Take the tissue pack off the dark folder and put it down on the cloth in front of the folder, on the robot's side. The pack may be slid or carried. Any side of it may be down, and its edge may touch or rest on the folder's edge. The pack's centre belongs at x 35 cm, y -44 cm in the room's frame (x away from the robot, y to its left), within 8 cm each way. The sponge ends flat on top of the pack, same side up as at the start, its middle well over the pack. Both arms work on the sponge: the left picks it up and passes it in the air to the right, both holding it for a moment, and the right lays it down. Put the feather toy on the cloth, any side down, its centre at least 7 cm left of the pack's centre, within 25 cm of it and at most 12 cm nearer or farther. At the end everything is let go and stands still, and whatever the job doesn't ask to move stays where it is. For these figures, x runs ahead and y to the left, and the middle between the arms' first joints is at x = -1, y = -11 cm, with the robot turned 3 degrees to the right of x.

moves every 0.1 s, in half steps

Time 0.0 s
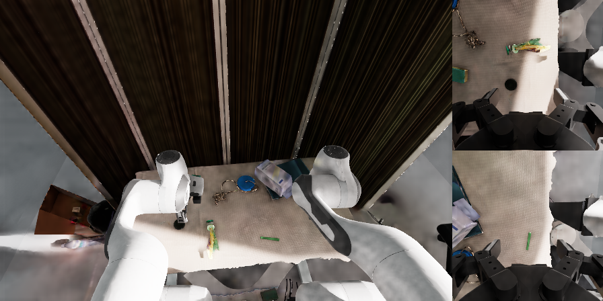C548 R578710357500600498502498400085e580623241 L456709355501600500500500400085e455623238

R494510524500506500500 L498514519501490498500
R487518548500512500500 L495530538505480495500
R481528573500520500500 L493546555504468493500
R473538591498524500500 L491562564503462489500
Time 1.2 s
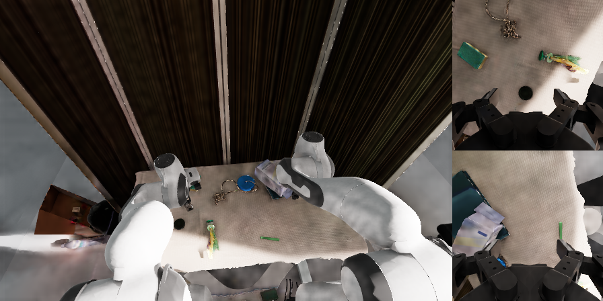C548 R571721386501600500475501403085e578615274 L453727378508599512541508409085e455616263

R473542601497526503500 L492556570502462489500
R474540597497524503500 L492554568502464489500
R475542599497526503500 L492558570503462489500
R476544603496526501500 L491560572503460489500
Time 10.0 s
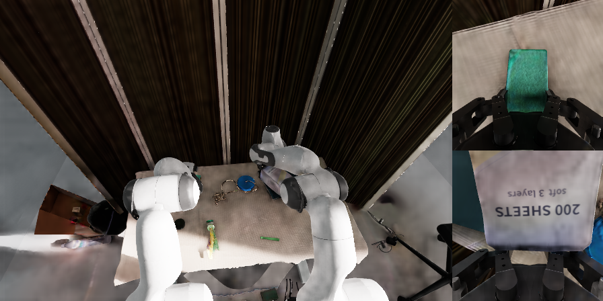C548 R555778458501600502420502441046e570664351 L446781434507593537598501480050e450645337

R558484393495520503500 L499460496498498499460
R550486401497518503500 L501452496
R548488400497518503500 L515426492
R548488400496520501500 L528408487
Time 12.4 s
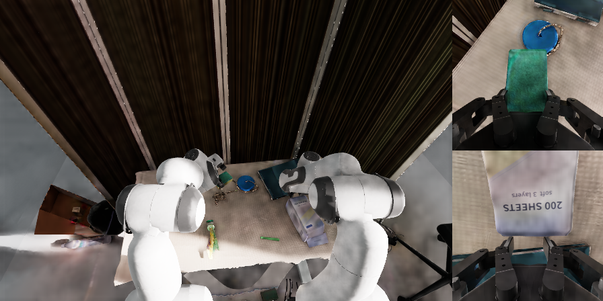C548 R589771410501600503402502478046e580630324 L487754420531592522559500420050e457627316

R479416466495500505500 L552480467500540502490
R476414463495498503500 L550480467500540502490
R464420455500484508500 L563478462500546502490
R455430449505470511500 L573476462500552502490
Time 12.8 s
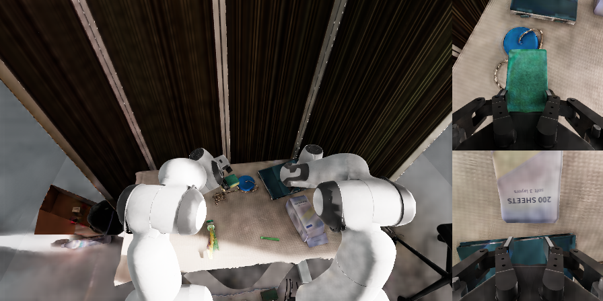C548 R587760411499600505403501475046e580626317 L496753416535592516545499410050e458626315

R460456444503472512500 L555478470500542502490
R452462438505468513500 L561478471500544502490
R447464437508462515500 L565478472501548504490
R457472443507468513500 L553480479501540504490
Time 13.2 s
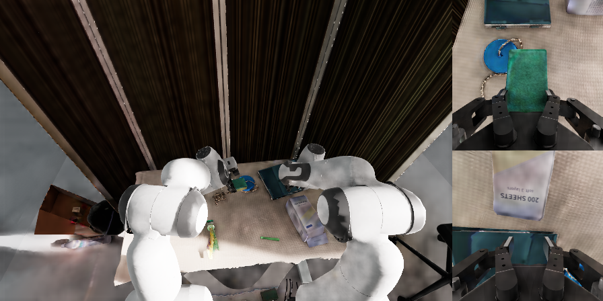C548 R581754409493599508409497459046e580622310 L506751411537592509527499404050e459626314

R455466443509466512500 L562478477501544504490
R453462443514462513500 L570478475500548502490
R462470447511470512500 L555482480500540502490
R458466446513466511500 L561482479502544501490
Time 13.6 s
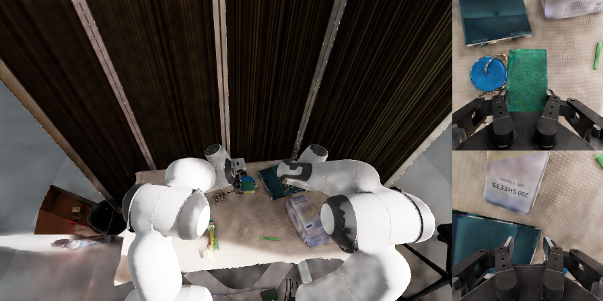C548 R574749407485598512417494444046e579620304 L516749407538592503509499400050e461626314

R455464443514462513500 L569484477502548501490
R464472447511470510500 L553488483500540502490
R460470446511466512500 L564488482500544502490
R455466443513462511500 L569490481500548502490
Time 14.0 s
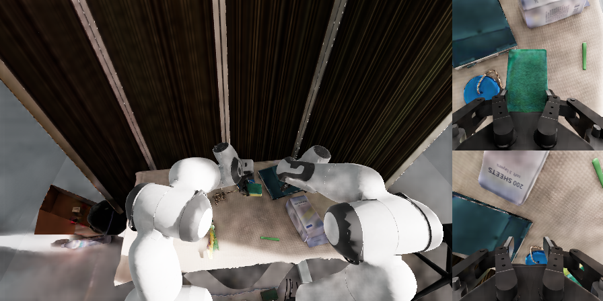C548 R569744405477596517428495431046e579618299 L524747403538592496491499400049e463626314

R462474445509468510500 L557494488500540502490
R455468441509464512500 L559494490500540502490
R448466439510462514500 L555494491500540502490
R455474443507468513500 L542496494500534502490
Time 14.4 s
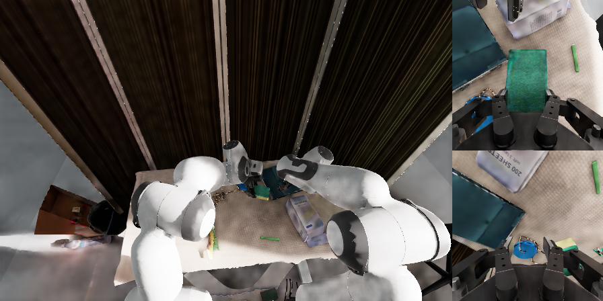C548 R563739403470593519441497419046e578617294 L533746399536593490474499403049e465627315

R455474443507468511500 L525496502500524500490
R459478442505470511500 L510500508500516500490
R460480444505472511500 L500500508500512502490
R464482447504474509500 L498500509500510502490
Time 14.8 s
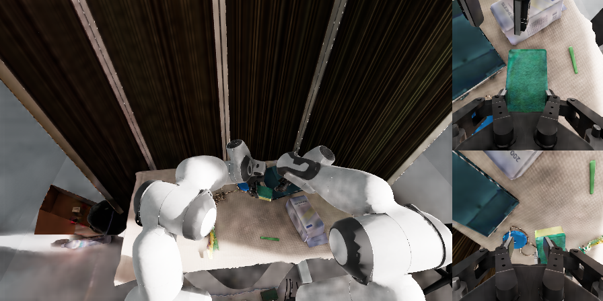C548 R558735401463591519453499412046e578616290 L536746399536592488469500405049e465628316

R476490450502482508500 L498500507500508502490
R478492452499484506500 L500498508500506500490
R480494451500486508500 L499500506
R480494451500486508500
